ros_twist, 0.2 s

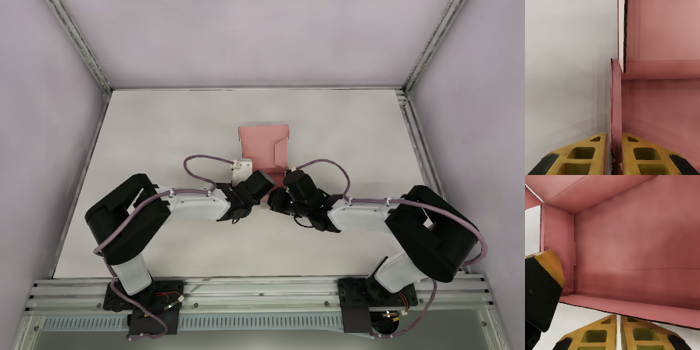R 261 -38 40, 46 54 -70, 0 -80 -61, 0. L 308 52 38, 69 2 -72, 2 -100 -1, 7. Camera -112 -3 852, 49 -1 -87, -1 -100 0

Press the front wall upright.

right_twist: {linear: {x: -0.014, y: -0.007, z: 0.000}, angular: {x: 0.00, y: 0.00, z: 0.00}}
right_gripper: {position: 0.000}
left_twist: {linear: {x: 0.000, y: 0.000, z: 0.000}, angular: {x: 0.00, y: 0.00, z: 0.00}}
left_gripper: {position: 0.004}
